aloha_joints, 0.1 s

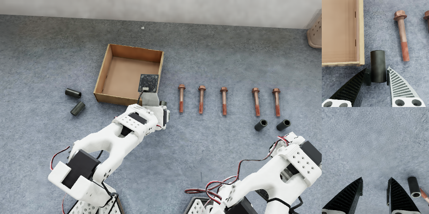R joints 51 -31 43 61 101, 113 -249 74, 18 -25 -95, 70 72 -5, 21. L joints 26 0 43 13 -62, 215 -13 31, 49 -28 -83, -13 -96 24, 17. Camera -6 -1 562, 41 -1 -91, 3 -100 2
[0.461, 0.001, 0.745, 0.223, -1.084, 0.15, 0.882, -0.550, 0.746, 1.067, 1.764, 0.18]

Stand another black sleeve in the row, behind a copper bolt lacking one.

[0.516, -0.144, 0.874, 0.200, -0.714, 0.00, 0.882, -0.550, 0.746, 1.067, 1.764, 0.19]
